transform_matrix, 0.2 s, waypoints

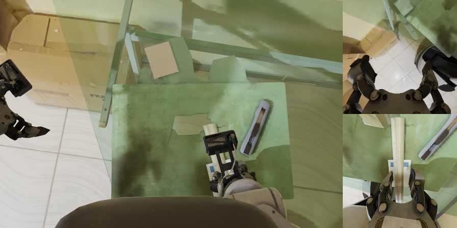R 275 -139 40, 37 7 -93, 24 -97 2, 44. L 400 305 135, 40 -44 -81, -74 -67 0, 120. Camera 184 -10 1047, 22 0 -97, 2 -100 0
right matrix: 0.897 0.241 0.370 0.275 0.231 -0.970 0.074 -0.139 0.377 0.019 -0.926 0.040; gripper: 0.044
left matrix: 0.538 -0.744 0.396 0.400 -0.601 -0.668 -0.439 0.305 0.591 -0.002 -0.806 0.135; gripper: 0.120

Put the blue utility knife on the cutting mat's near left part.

right matrix: 0.908 0.037 0.418 0.290 0.032 -0.999 0.019 -0.150 0.419 -0.003 -0.908 0.056; gripper: 0.052
left matrix: 0.538 -0.744 0.397 0.400 -0.601 -0.668 -0.439 0.305 0.591 -0.002 -0.806 0.134; gripper: 0.121
